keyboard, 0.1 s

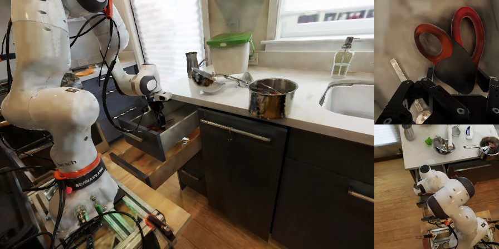R -215 514 893, -1 100 -3, -42 2 91, 68. Camera 366, -7 50 86, 99 13 0

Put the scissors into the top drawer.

> x40
